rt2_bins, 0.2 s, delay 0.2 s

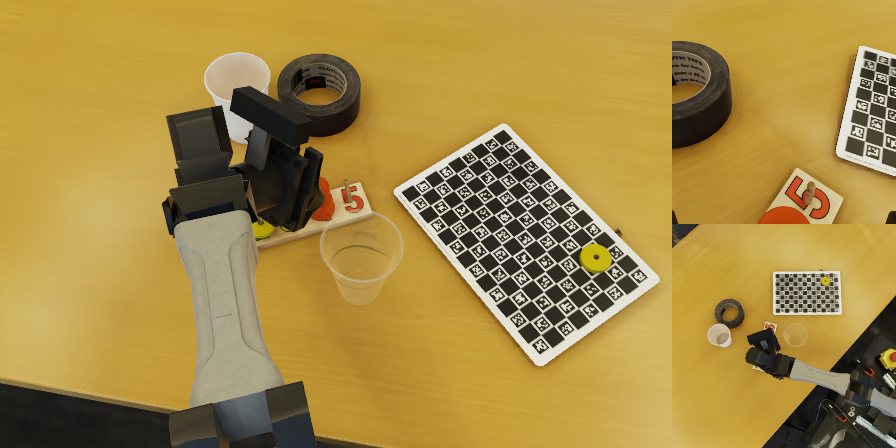R 585 74 64, 66 -54 -52, -58 -81 11, 33. Camera 142 6 755, 50 4 -86, 6 -100 -1

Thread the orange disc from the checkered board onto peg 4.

0 127 128 126 127 131 128 255
